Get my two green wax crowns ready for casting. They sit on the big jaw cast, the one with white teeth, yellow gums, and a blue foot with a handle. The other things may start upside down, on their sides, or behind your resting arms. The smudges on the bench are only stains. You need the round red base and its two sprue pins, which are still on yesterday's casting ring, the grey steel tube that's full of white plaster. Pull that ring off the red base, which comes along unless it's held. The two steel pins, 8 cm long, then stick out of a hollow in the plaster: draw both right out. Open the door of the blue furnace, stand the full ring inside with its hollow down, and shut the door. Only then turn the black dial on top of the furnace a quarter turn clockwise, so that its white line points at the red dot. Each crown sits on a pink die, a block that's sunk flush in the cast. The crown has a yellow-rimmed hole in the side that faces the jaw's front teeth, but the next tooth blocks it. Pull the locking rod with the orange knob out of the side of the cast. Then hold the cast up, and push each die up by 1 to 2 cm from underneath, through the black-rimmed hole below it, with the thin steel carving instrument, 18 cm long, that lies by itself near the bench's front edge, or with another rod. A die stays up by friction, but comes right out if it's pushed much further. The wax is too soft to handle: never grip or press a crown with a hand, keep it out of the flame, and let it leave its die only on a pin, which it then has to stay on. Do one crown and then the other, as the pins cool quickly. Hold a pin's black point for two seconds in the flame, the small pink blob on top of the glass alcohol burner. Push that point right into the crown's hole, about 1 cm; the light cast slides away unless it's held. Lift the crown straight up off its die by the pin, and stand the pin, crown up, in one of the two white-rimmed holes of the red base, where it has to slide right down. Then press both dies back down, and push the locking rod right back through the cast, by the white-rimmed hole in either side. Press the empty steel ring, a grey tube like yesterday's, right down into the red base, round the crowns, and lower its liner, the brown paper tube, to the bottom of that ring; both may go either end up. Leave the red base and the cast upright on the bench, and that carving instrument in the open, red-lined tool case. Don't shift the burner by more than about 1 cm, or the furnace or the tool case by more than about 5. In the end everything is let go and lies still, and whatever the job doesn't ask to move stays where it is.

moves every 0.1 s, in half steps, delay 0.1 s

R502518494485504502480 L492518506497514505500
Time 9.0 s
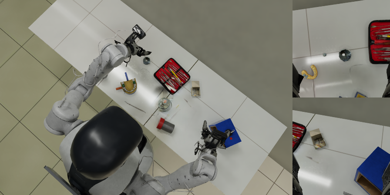C579 R596771272538524589592504460121e515798183 L498770383559561553567500426121e409780318

R502536486472510505480 L482536512495530511500
R495546480458510510460 L471550525496540522500e448460540
R491554473448510515469 L471556525499546529500e446444554
R489546472449512522466 L471550525506548533494
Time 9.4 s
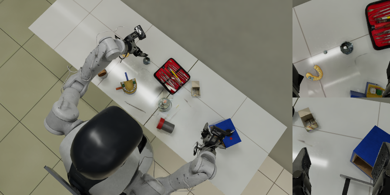C579 R596781267541549577588499453083e521796181 L496778385563569535545503411121e403775322

R486542474452512526480e617438442 L476544519508550533494
R488538474453512529479e667366379 L477540510508552531493e480440544
R493546463445510529487 L471536507511552528500e473438540
R496546460447510527493 L454534500514552526495
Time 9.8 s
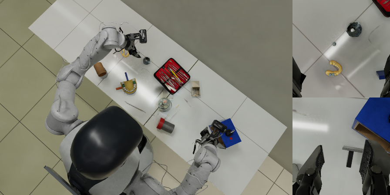C579 R592790262532580551583502445050e544780170 L491787386556581515505515401114e398765331

R500538463454512527500 L450530487511554522500
R502528469463510523500e572376511 L441524482506548516495e455454513
R507518475471510517500 L435518481503542513500e420380528
R505514481476508514500 L440514486503530511500
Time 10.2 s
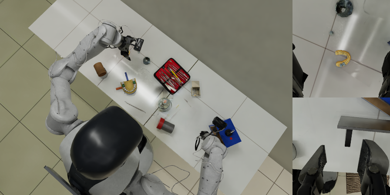C579 R590799256516596523579501439046e565751166 L482793382549587500466520408108e390754335

R502512486477506515500 L433514488501524513500e443340520
R505508489479508515500 L433512488499520512500e464354509
R507506489482508514500 L435508489499520510500e479366503
R506506493482506512500 L423506486498522508500e485368494
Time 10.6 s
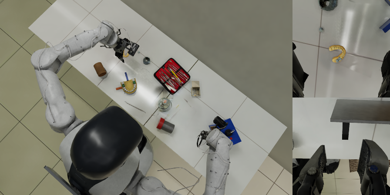C579 R589802253505600508576501435046e570740172 L476795379545589493452518414107e382732339

R505506497484504512500 L413504483496524507500e495370488
R506500500490502506500 L387506474493530511495e499366479
R506498500 L362506465493536513495e495384474
L341506460490540516500e482410468
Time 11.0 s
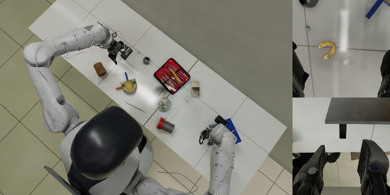C579 R589803252497600497574500433046e573733178 L466797375541590485439514422106e381713339

L336504456490538516500e466444466
Re500478500 L354506457490536514500e463470469
Re502474501 L389508464493530511500
R504496499 L432510474498524506500
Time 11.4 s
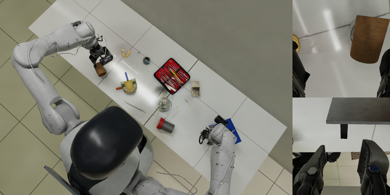C579 R589804252497600497574500433046e573731179 L435799365523592469417502444103e376701333

L460514481501520504500
L482508489501512502500e516476500
L497500497e518478501
L497498503
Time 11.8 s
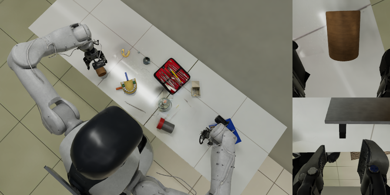C579 R590803252497600497574500433046e573730179 L427801362517592466411500454103e375699331

hold
hold
R500516500500500500489 L501518496500498500489
R500532500500500500489 L503536490500498500489
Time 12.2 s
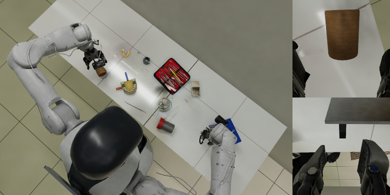C579 R590804252498600497574500433044e573730179 L427802362517593467411499454101e376698332

R497544497500500500486 L503546482498498499484
R497546497500500500491 L505548481498498499489e529496514
R495538497499500502495 L505540483500498500493e536488514
R497530497e502496507 L495534486
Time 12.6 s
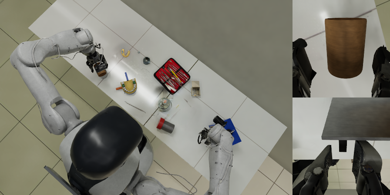C579 R590811252498600498574500433029e573731179 L429810360519593467412501452084e378700333

R499516498498500499471e502492507 L499520489498502501464
R501504498498500499471 L501506496498502499465
R500500500500500500485 L500500500500500500478
R500500500500500500489 L500500500500500500489
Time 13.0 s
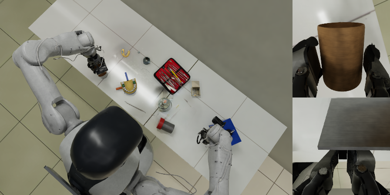C579 R589814252498600497574500432012e573731180 L428813358517593466412500453059e381699335

R500500500500500500489 L500500500500500500489
R500500500500498500489 L500500500500500500489
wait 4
R494500484500484500490 L500490500
R486500467500468500490 L500478500
R484500452501456498490 L502476501e512472493
R484500442502450499490 L502480501e520470495
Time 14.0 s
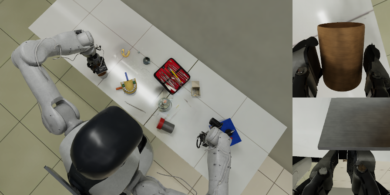C579 R588814247498600496584500446012e572731176 L429811358518593466412500453059e381698334

R489500439502448501490 L498488501
R496500439500448500490 L498496499
R502500438500448500490
R506500439500448500490 Le516486500
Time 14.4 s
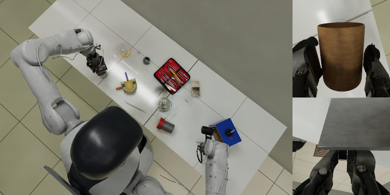C579 R586814234499600496598500483012e567731164 L428809358517593466412499453059e383695334

R513500441502448501490 Le520484501
R517500443502450501490
R522500448502452501490
R527500451502452501490
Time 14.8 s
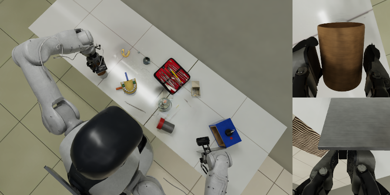C579 R590814221501600496597500522012e561732154 L428809358517593467412500453059e386693334

R522500464502462501490
R517500476502474501490 Le512492501
R507500489499488502490 Le512492501
hold
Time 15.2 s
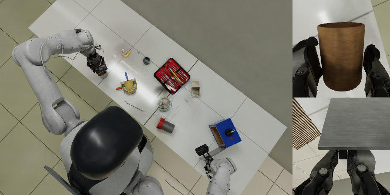C579 R595814214503600497589499546012e558733149 L429809358518593467412500453059e387692334

hold
hold
hold
R498500499500500500523 L477496515500510500490
R498500499500500500523 L457492528500522500490
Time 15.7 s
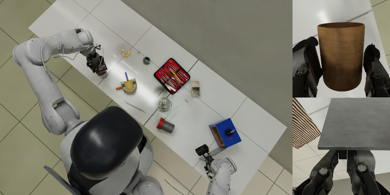C579 R595814214502600496588500547013e558733149 L428809358517592466411500455059e387692334

R500500500500500500518 L429502547502530501490
L415514556502538501490
R500476500 L417540555501538502490
R500450500 L430560552501538502490
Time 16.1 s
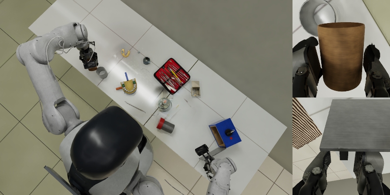C579 R594814214501600496588501547033e558733149 L414810367509592463402501478059e390696337

R510446515502510499500 L449578542499536502490
R518456527500518500500 L461586539499534502490
R517468529497516503500 L473574524499526504490
R517478529497514503500 L482560512501518504490
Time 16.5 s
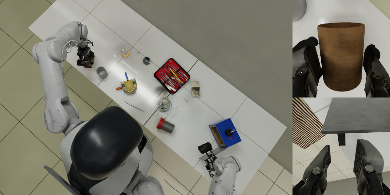C579 R595805217499600495592503540033e559732151 L405825375499592462400501504059e397710343

R514484524499514502500 L495542505502510501490
R511490522499512502500 L497532503
R508490508496508501500 L499518502
R510484515495510503505 L501506502
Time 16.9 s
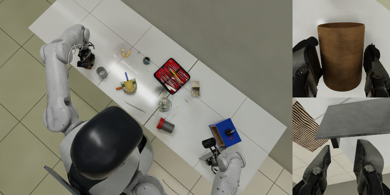C579 R597803222496600496594505532033e563731156 L403832376496593462401500510059e400717344

R515478529497518505505 L503500505
R521472560497534512512 L503500505
R518472579495548519510
R514476587494552523514e532438614
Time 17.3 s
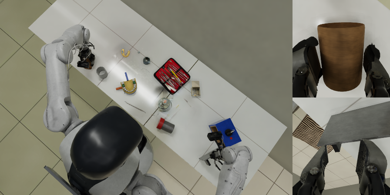C579 R598798232486599495598515513044e569723168 L403833376496593463401500510059e401718344

R506484586496556524509e521452607
R500494577498558522514
R487502571502558523510
R471514563503558519514
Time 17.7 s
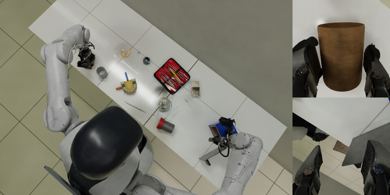C579 R597795248468595502592531478058e573715185 L403833376496593463401500510059e401718344

R459518561506558516509
R441528551505560514515
R429534541503560511511
R411540530500558508517
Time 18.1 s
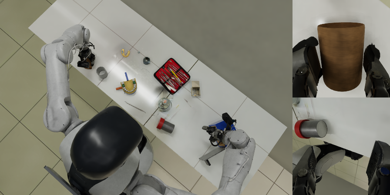C579 R587800263463589525564544438077e573718183 L403833376496593463401500510059e401718344

R401544523495558503512
R389546512485554500517
R385546503479550501512
R389544497473548501512
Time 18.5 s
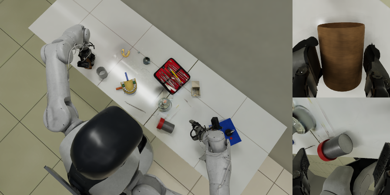C579 R568810267475591533529539413098e572723175 L403833376496593463401500510059e401718344

R392540492467548501507
R405532491462548504500
R412528489456552509500e516484587
R428520489458556512500e510472586
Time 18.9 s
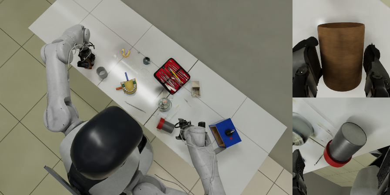C579 R550816268482596522497522402107e574725182 L403833376496593463401500510059e401718344

R445514488461560513500e505470576
R470510490473550507500e502478546
R491508495487534503500
R501504498496514501500
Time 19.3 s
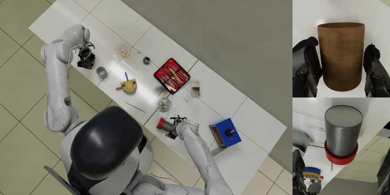C579 R541818267479597510462501407107e575721193 L403833376496593463401500510059e401718344

hold
R504500499
R504500499
R504500499
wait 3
R497518503500502500490 L500500500500500500523
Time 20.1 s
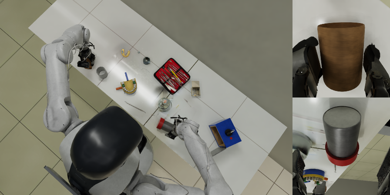C579 R541819266479597509459500409107e575721194 L403833376496593463401500510059e401718344

R494538507500502500490 L500500500500500500523
R488552505500500500484 L500500500500500500515
R486556505500500500489
R487546501498500501494 L502476509
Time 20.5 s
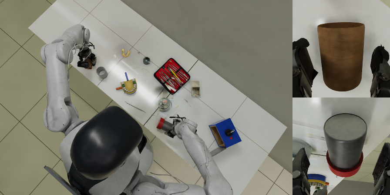C579 R540826268480598510458501409092e575724197 L403833376496593463401500510079e401717344

R490536499 L501450519
R493520502500500500460 L505442520502496501500
R494508500500500500460 L508446517502492501500
R498502501499500502460 L532452488502482501500
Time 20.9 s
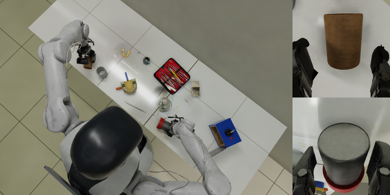C579 R539832268480598509458500409070e575726200 L404825379497593463400500509079e400712343

R498500501499500502460 L555456465504474499500
R498500501500500500460 L573456443505474497491
R498500501500500500460 L580458432505474497491
R498482499 L584466425503474497489
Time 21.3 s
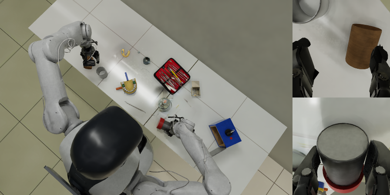C579 R539832268480598509458500409064e575727201 L414818374502594466400499492077e397702341

R498466499 L583472423503474497493
R497458505 L580480418502474499491e460480479
R496462507 L582486416502474499493e463490484
R495476509 L583496412503474497491
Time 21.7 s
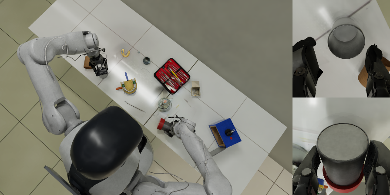C579 R539827267480598508458499409064e575724199 L432812357510595472405500469062e390694336

R496488507e500504492 L579502411504474499493
R497494505e500506494 L576510410504474501491
R495496505 L572516409503474503493e545492510
R495496505 L568524408504472507491e566494516
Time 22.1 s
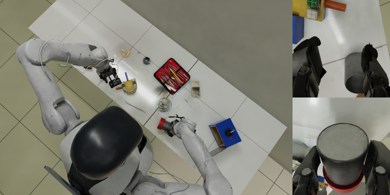C579 R539825268480598508458499409064e575724197 L449814341516596479415503448052e390694335

R495494505 L565528410506472508494
R495494505 L566530408504474507493
R497496503 L566530408504474509495
R497496503 L567532410504472509500
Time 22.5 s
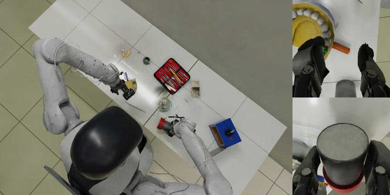C579 R539825268480598508458499409064e575724197 L464819324515598488430502429042e406695338

R497496503 L570532409504472509500e601550510
R497498503 L566530414501474511500e594558504
R499498504 L567528420502476509500
R499498504 L552524445502480507500
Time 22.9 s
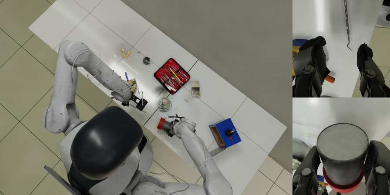C579 R539825268480598508458499409064e575724197 L478825308510599494448500415041e426703340

R499498504 L534520459502486507500
L517512482501492504500
L506504491
hold
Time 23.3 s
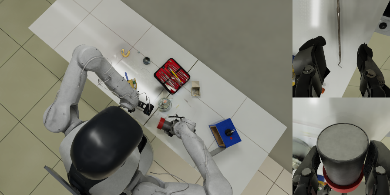C579 R539825268480598509458500409064e575724197 L484828301506600497455500410041e437708338

hold
hold
R500492500501484496490 L499518502500500500485
R500486500500470492490 L499534504500502500485
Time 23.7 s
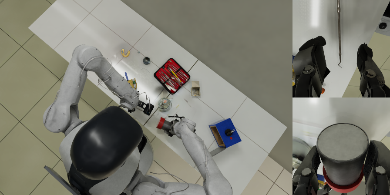C579 R539825268480598508460500408064e575724198 L484829301506600496456500410038e437709338

R502482509505458483490 L499542504500502500482
R503482511508452477490 L499540504500500500489
R501484513512452476490 L499536502500500500494
R501486513517454476490 L500532500
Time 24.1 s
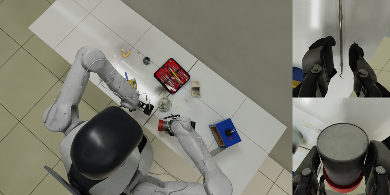C579 R540822269491599508490507401064e575722201 L484836302507600496455499411018e440714338

R501488513519456476490e498480499 L500518500500500500483
R501490513521456477490e497476495 L500510500500500500483
R504494509523456475490 L494510492499502502495
R502494507525458476490 L492510490
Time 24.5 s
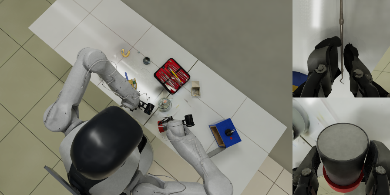C579 R541819273505597522526520406064e575719200 L485838303507600497455501410004e440715338

R501496504525458476490 L492510490e497512503
R500496506525458476490e498480485 L492510490e495512503
R499496504523460477490e497476489 L492494490
R501494502524460473490 L492480490
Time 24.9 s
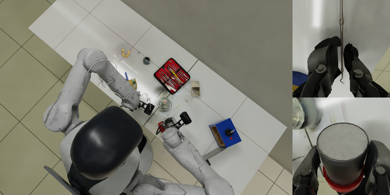C579 R542818276512589543559529424064e575718196 L485838303507600498455501411004e440716338

R500494500526460474490 L495472495
R499496498524462473490 L505470503
R497496495526464472490 L503482503
R495494495529464470490 L501492502
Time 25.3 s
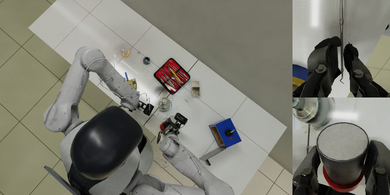C579 R542816277514576563583526451064e574715194 L484834302506600497455500411004e439713338

R492498490528466472490 L500498500
R490498489532468473490
R491502485533468476490e505528497
R490506483535468478490e505538495
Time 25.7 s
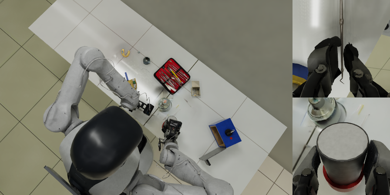C579 R540814277509555583597514480064e574717195 L484833302506600496455500411004e438713338

R493508481538470483490
R491510481541470486490
R492516483537470491490
R491520485533472499490
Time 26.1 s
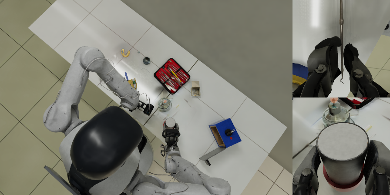C579 R538814275493528596600504506064e575726195 L484833302506600497455500411004e438713338

R496518493523482500490
R497522495512490501490
R494520498506494502490
R496522499e497528495
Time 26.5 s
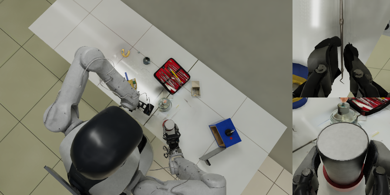C579 R538818274482515597598502518064e575734198 L484833302506600497455500411004e438713338

R496510499e499518489
R499504498
R499504496
R499504496
